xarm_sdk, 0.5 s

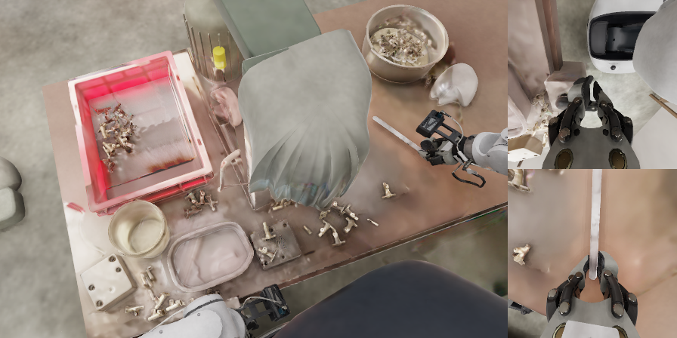R 377 -572 32, 51 18 -84, 35 -94 1, 13. L 180 70 40, -15 -18 -97, -99 0 15, 0. Camera 203 42 937, 34 -17 -92, -45 -89 0
right.set_servo_cartesian([376.8, -571.9, 31.6, 179.3, -33.0, 20.7])
right.set_gripper_position(95)
left.set_servo_cartesian([180.3, 69.9, 40.4, 171.3, -10.4, -88.6])
left.set_gripper_position(0)

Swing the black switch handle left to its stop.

right.set_servo_cartesian([378.5, -570.3, 19.5, 179.7, -33.4, 20.4])
right.set_gripper_position(0)
left.set_servo_cartesian([182.8, 78.3, 39.2, 171.6, -9.8, -88.4])
